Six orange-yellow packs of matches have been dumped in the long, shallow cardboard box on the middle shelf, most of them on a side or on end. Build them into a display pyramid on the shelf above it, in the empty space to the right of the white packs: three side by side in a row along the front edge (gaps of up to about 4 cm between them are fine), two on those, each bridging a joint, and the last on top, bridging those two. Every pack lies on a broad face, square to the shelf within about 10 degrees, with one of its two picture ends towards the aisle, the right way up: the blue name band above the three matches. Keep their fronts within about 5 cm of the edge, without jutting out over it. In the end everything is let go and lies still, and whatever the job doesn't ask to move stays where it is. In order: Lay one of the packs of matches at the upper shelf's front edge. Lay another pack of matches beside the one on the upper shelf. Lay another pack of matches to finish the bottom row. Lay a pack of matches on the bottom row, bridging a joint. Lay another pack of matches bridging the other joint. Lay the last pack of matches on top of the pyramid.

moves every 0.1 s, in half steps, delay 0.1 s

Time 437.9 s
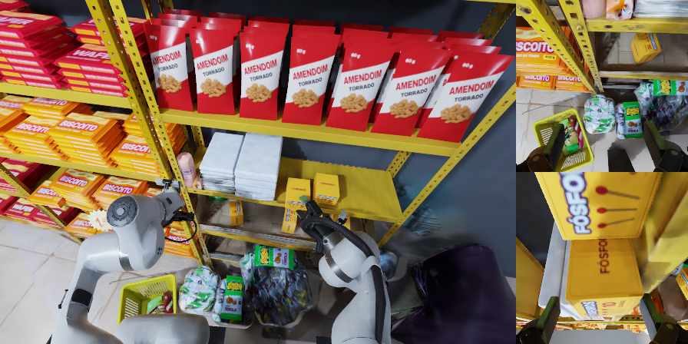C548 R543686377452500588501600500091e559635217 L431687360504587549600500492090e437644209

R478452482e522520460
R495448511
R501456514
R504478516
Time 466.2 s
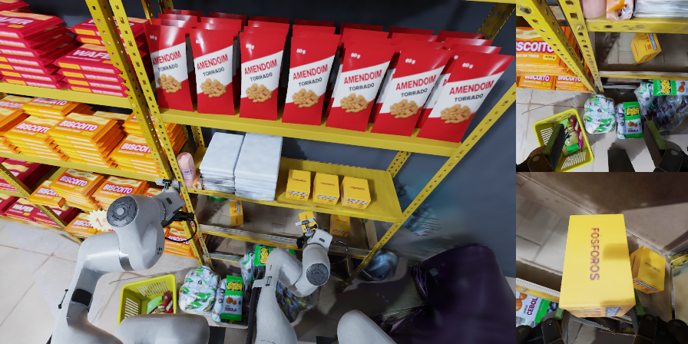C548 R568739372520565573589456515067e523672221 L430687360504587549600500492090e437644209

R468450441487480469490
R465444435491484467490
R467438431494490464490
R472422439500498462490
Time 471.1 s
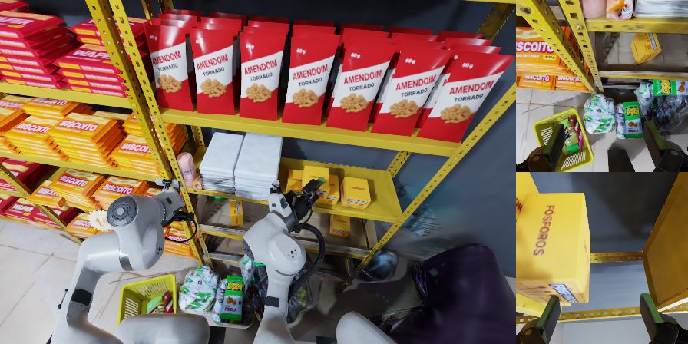C548 R562658377573500568500400500091e524676216 L430687360504587549600500492090e437644209

R502502520e494482519
R500504516e497482514
R499504514
R502502516
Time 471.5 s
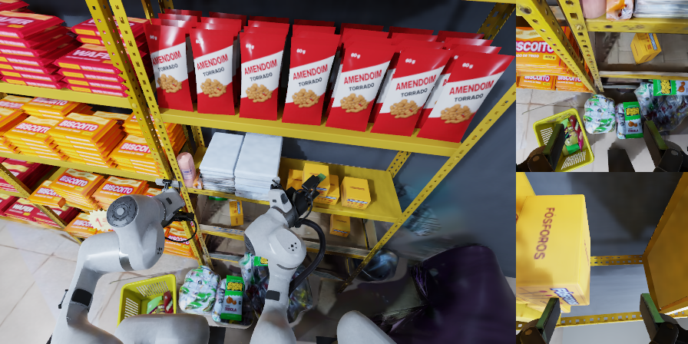C548 R562658380573500568500400500091e522674220 L430687360504587549600500492090e437644209

R504502518
R502504516
R501504514
R499504508
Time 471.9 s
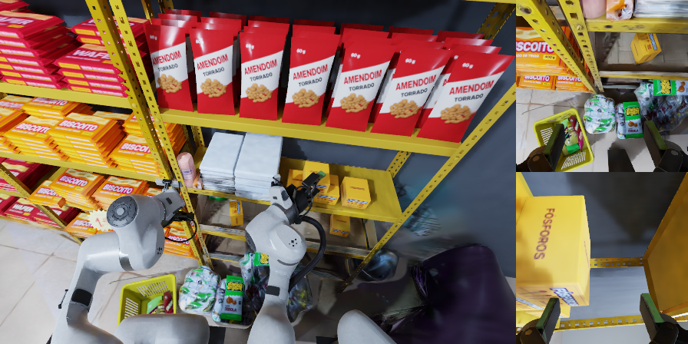C548 R563658383573500568499400500091e521674222 L430687360504587549600500492090e437644209

R500502504
hold
hold
hold
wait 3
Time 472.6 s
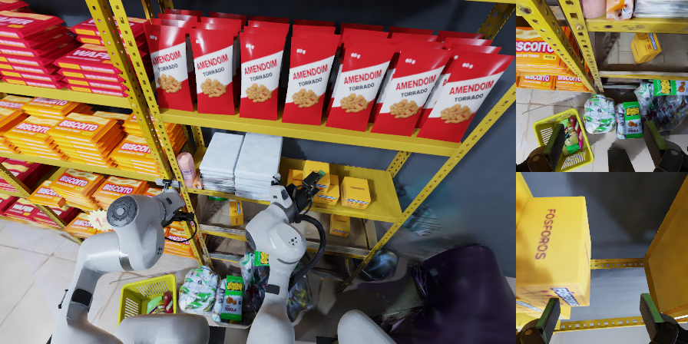C548 R563659384573500568500400500091e521673223 L430687360504587549600500492090e437644209

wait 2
R479522492503496508500
R458542486504490518500
R446556479502488522500
R454554479502488522500
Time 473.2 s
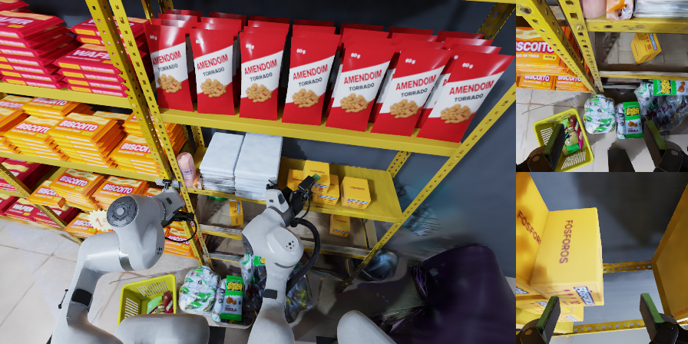C548 R557664382570504572508400498091e523673220 L430687360504587549600500492090e437644209

R454554487502490522500
R455554489502490522500
R473532493501494514500
R473532493499494514500
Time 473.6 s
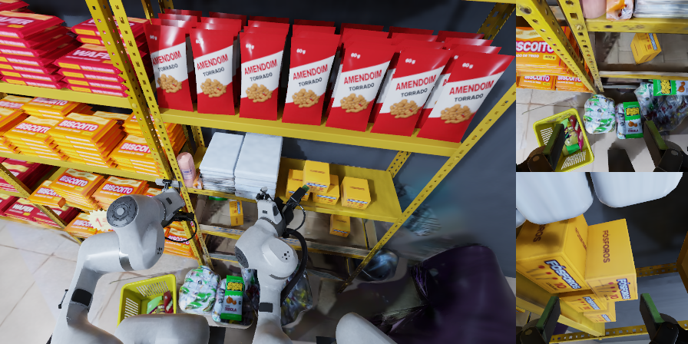C548 R547674379563513577523403498091e527672214 L430687360504587549600500492090e437644209

R465544496502492520500
R449558491500490522500
R471536493501494512500
R472534497499496514500
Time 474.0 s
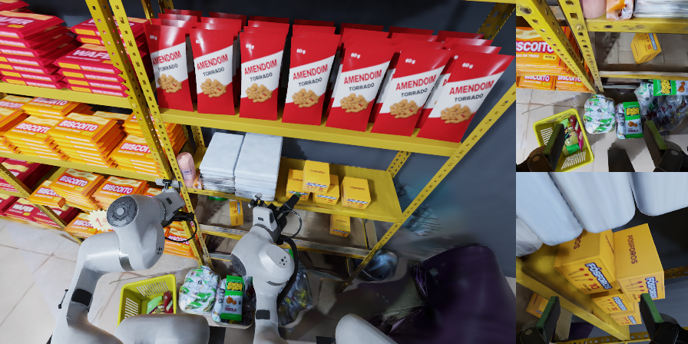C548 R539683378556520580535406498091e529670212 L430687360504587549600500492090e437644209

R464544500500494520500
R449558497498492522500
R472536497501494514500
R474534501499496514500
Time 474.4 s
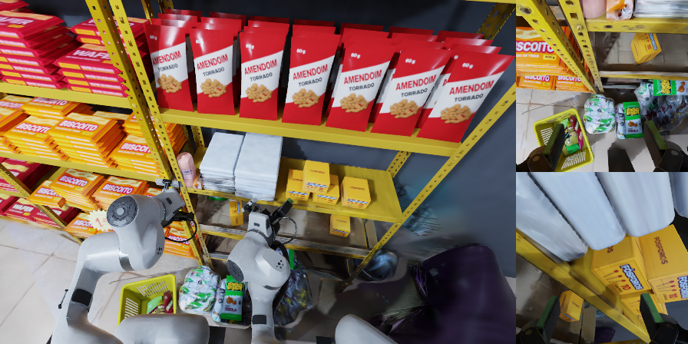C548 R532691377550526582546411500091e530669211 L430687360504587549600500492090e437644209

R464546504500494520500
R450560503498492522500
R472536503499496514500
R475536507499498514500
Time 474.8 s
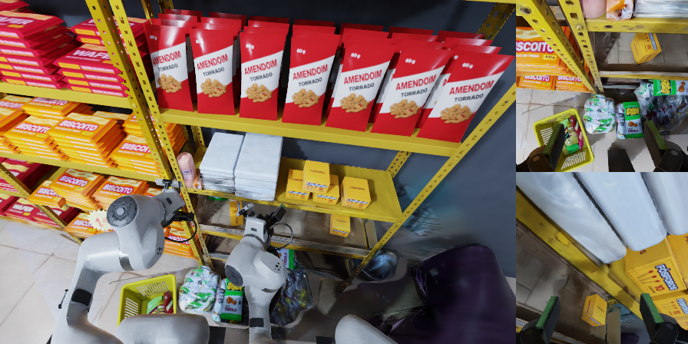C548 R524701377542533585558418503091e531667212 L430687360504587549600500492090e437644209

R463546508500496520500
R451562509498494522500
R475536509499496514500
R473534513497496514500
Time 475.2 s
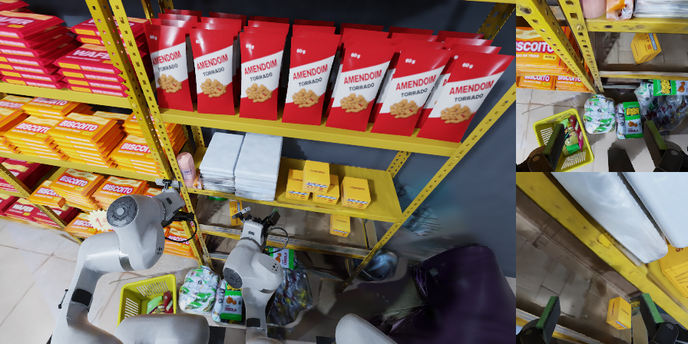C548 R517710378535538586568427505091e529666214 L430687360504587549600500492090e437644209

R465544514498496520500
R453562515496496522500
R475538515499498514500
R473536515497498514500
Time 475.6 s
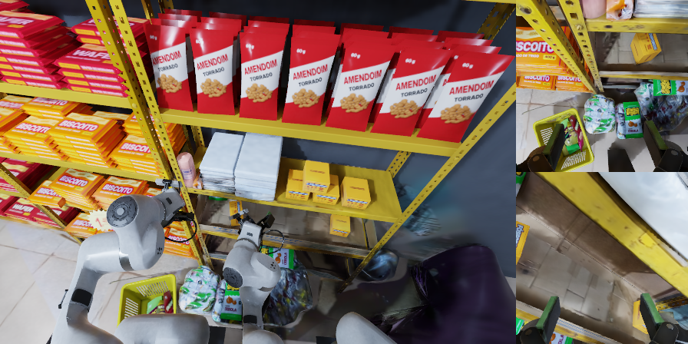C548 R510719380527543586577436508091e527665219 L430687360504587549600500492090e437644209

R465544516496498521500
R454560521494496525500
R476536521497498514500
R476536519497498514500
